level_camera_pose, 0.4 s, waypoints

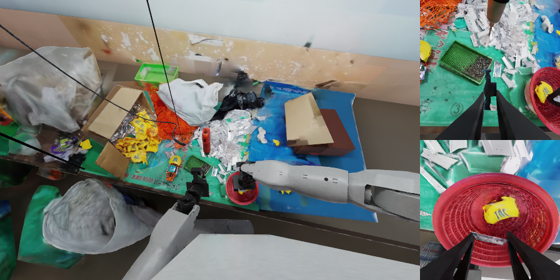R 153 891 163, 1 99 -13, 100 0 6, 51. L -42 843 188, 23 74 64, 97 -21 -11, 19. Base. Head 0 64. Camera 967, -1 90 44, 100 1 0
R538723291501599487600500506051 L489711297523574564597479489019 B500500500 E500500

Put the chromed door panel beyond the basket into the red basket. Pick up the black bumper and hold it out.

R539729290500599488600501505047 L490710298541563566591475467013
